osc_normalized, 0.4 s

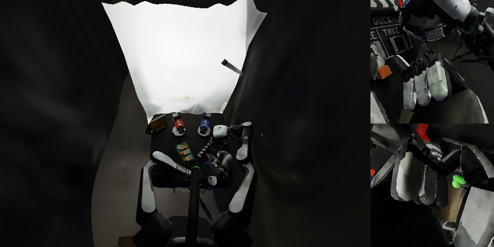R 467 -177 15, -61 22 -76, -30 -95 -4, 0, tips 35 81 60, 34 58 66, 21 72 4, 37 72 -9, 51 70 -22. L 355 -146 62, 36 27 -89, 48 -87 -7, 25, tips 27 -98 81, 26 -46 83, 14 -73 20, 29 -74 7, 44 -78 -6. Camera -118 18 1182, 54 2 -84, 1 -100 -1

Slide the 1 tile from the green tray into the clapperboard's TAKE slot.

[0.000, 0.000, 0.000, 0.000, 0.000, 0.000, 1.00, 0.000, 0.000, 0.000, 0.000, 0.000, 0.000, 0.000, 0.000, 0.000, 0.000, 0.000, 0.000, 0.000, 0.000, 0.000, 0.004, 0.172, 0.052, 0.075, 0.042, -0.458, 0.38, 0.000, 0.000, 0.000, 0.000, 0.000, 0.000, 0.000, 0.000, 0.000, 0.000, 0.000, 0.000, 0.000, 0.000, 0.000]
